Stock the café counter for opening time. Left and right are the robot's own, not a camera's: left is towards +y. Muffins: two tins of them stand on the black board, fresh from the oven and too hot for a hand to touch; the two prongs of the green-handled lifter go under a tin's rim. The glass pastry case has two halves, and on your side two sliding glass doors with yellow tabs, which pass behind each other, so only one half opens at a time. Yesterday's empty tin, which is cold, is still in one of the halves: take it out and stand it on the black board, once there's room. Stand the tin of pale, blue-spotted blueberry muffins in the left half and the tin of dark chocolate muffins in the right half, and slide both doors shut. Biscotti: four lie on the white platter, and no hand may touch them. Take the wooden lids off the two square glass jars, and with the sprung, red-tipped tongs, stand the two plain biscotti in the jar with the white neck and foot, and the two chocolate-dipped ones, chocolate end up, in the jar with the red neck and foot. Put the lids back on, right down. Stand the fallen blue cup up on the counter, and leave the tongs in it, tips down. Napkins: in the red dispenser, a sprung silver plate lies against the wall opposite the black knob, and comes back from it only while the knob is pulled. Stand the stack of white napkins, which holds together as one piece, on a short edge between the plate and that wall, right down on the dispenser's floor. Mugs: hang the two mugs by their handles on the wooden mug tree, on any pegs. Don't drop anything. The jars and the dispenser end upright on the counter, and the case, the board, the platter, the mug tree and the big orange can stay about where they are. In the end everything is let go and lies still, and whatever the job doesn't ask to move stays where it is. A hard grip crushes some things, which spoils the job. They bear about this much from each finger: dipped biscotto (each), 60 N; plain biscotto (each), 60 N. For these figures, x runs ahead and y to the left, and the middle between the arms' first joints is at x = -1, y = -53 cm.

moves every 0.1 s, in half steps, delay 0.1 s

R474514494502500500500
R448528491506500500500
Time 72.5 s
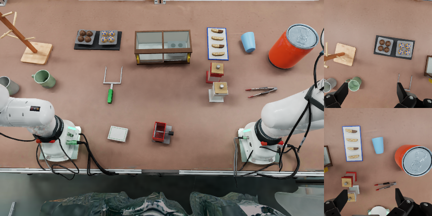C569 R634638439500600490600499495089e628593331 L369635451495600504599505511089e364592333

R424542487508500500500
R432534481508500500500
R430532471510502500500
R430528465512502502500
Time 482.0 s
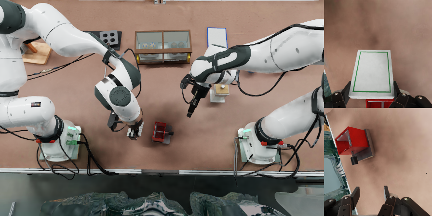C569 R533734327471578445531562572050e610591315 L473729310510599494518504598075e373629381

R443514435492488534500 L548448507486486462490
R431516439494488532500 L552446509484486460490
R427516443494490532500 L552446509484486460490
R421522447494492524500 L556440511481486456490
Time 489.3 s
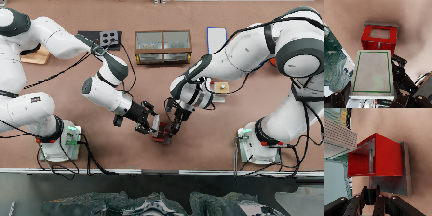C569 R509750305458566438511572569021e591603336 L495716312569570480515514598075e356652390

R570506489
R580506489
R582508487
R580508487
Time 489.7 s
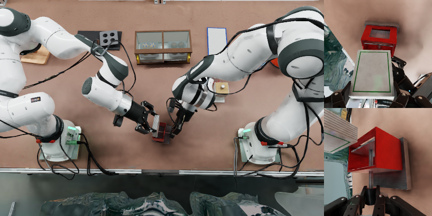C569 R512750305457566439511571569021e592602335 L495716312569570480515514598075e356652390

R576508489
R566508489
R564510491502498496490
R564510491
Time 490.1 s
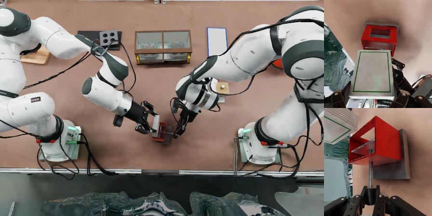C569 R516750304457566439511571569021e593601333 L495716311569570479515514598075e356652390

R566510489502496494490
R570510489502496494490
R566510489502498494490
R562510491502498494490
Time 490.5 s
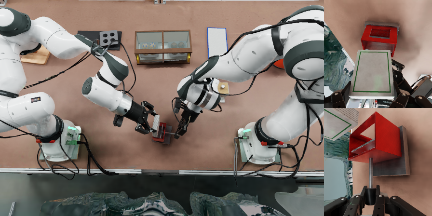C569 R518750304457566439510571569021e594600333 L495716311569570479515514598075e356652390

R562510491502496494490
R562510491502496494490
R562510491502496494490
R562510491502496494490
R562510491502496494490
R562510491502496494490
R562510491502496494490
R566510489502496494490
R570508489502496494490
R574508489502496494490
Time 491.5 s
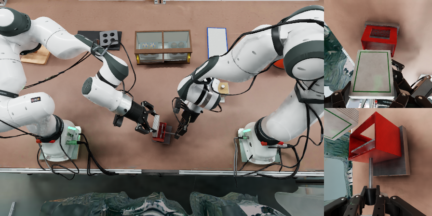C569 R518750304456566439510571569021e594600333 L495716311569570479515514598075e356652390

R578506489502496492490
R578506489502496492490
R576506489502496492490
R572506489500496492490
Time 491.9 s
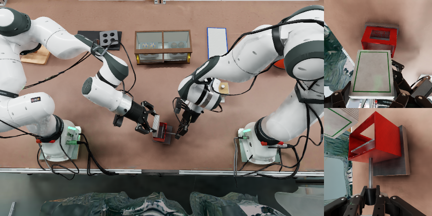C569 R519750304456566439510571570021e594600333 L495716311569570479515514598075e356652390

R568506489500498494490
R566506489500498494490
R566506489500498494490
R566506489500498494490
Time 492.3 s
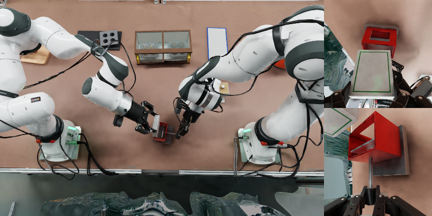C569 R519750304456566439510571570021e594600332 L495716311569570479515514598075e356652390

R566506489500496492490
R566506489500496492490 L504504500
R566506489500496492490 L510510500
R566506489500496492490 L514514500500500502490
R566506489500496492490 L518516498
R566506489500496492490 L522516498
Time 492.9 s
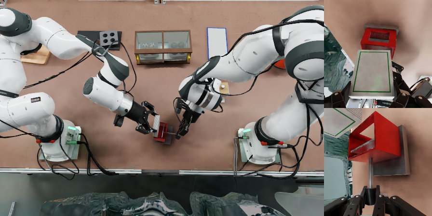C569 R519750304456566439510571570021e594600332 L496718312568571479515514598075e357653391

R566506489500496492490 L522516498500498502490
R566506489500496492490 L516510498
R566506489500496492490 L512504498
R566506489500496492490 L506502500
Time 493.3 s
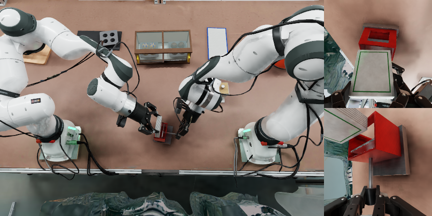C569 R519750304456566439510571570021e594600332 L498720311567571479516514598075e360653391

R566506489500496492490
R566506489500496492490
R566506489500496492490
R566506489500496492490
R566506489500496492490
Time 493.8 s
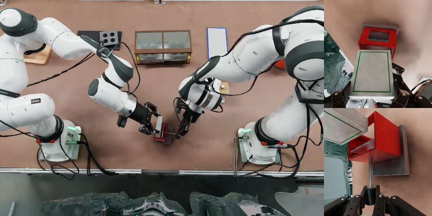C569 R519750304456566439510571570021e594600332 L498720312567571480515514598075e361653391

R566506489500496492490
R566506489500496492490
R566506489500496492490 L500504498
R566506489500496492490 L500510498
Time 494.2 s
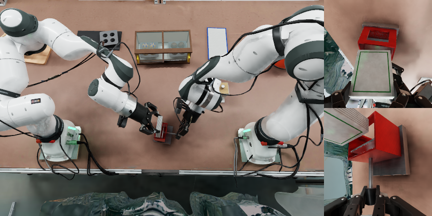C569 R519750304456566439510571570021e594600332 L499720312567571480514514598075e361655391

R566506489500496492490 L500514502
R566506489500496492490 L500516504
R566506489500496492490 L500514510
R566506489500496492490 L502512514
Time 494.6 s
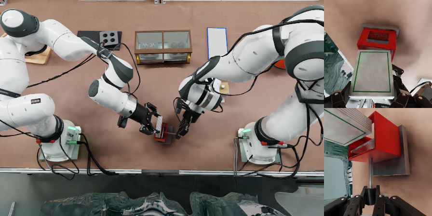C569 R519750304456566439510571570021e594600332 L498722312567571480514514598075e361656391

R566506489500496492490 L504506512
R566506489500496492490 L502502508
R566506489500496492490 L502500504
R566506489500496492490
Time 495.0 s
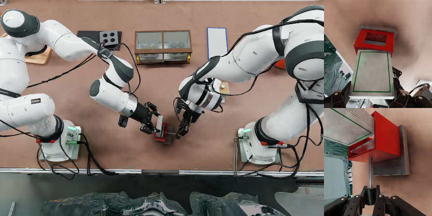C569 R519750304456566439510571570021e594600332 L499723313567572481513515598075e361656391

R566506489500496492490
R566506489500496492490
R566506489500496492490 L500506500506504498490
R566506489500496492490 L500512496510504496490
R566506489500496492490 L498520492514502496490
R566506489500496492490 L496526490516500498490
R566506489500496492490 L494532488516498500490
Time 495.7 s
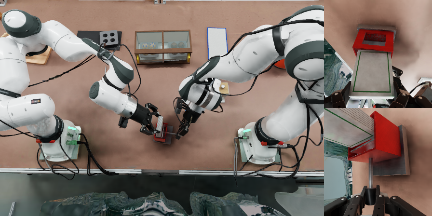C569 R520750304456566439510571570021e594600332 L499724312569570482516510598075e362657392

R566506489500496492490 L492534488518496500490
R566506489500496492490 L490538490514496502490
R566506489500496492490 L490540490512496502490
R566506489500496492490 L488540494506498502490
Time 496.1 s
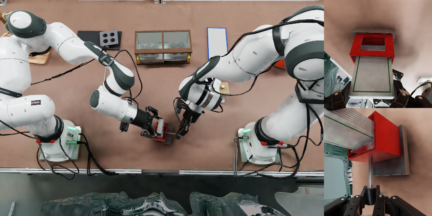C569 R520750304456566439510571570021e594600332 L500729311570571488516502599075e366657392

R566506489500496492490 L490536496
R566506489500496492490 L490530498
R566506489500496492490 L494518498
R566506489500496492490 L498514498
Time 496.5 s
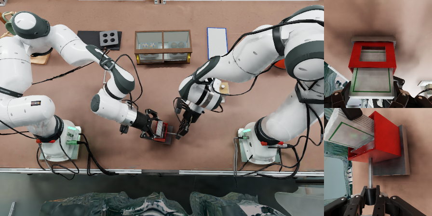C569 R520750304456566439510571570021e594600332 L498735310569571489516500599075e367659392

R566506489500496492490 L500514500
R566506489500496492490 L500518500
R566506489500496492490 L500520500
R566506489500496492490 L500516498e512496498
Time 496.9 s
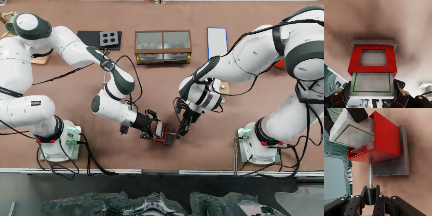C569 R520750304456566439510571570021e594600332 L498737310569571489516500599075e367661392

R566506489500496492490 L502510498e512492498
R566506489500496492490 L500510500
R566506489500496492490 L498510500
R566506489500496492490 L498510500
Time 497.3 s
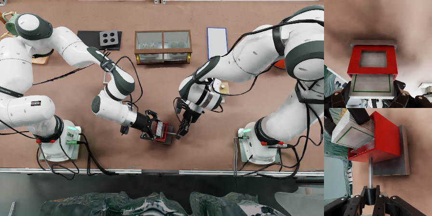C569 R520750304456566439510571570021e594600332 L499737310570571489516500599075e368661392

R566506489500496492490 L498510500
R566506489500496492490 L496510500
R566506489500496492490 L496510500
R566506489500496492490 L496510500
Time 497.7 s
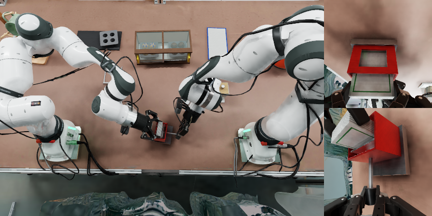C569 R520750304456566439510571570021e594600332 L499737310570571489515501599075e368661392

R566506489500496492490 L494510500
R566506489500496492490 L494510502
R566506489500496492490 L494510502502498504514
R566506489500496492490 L494510502502498504514
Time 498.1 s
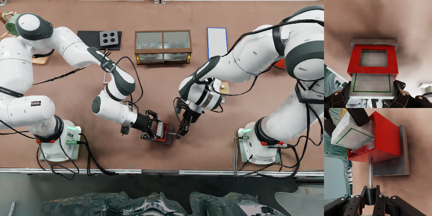C569 R520750304456566439510571570021e594600332 L499737310570570489515501599075e368661392

R566506489500496492490 L494510502502498504514
R566506489500496492490 L494508502502500502510
R566506489500496492490 L498498504
R566506489500496492490 L498492506
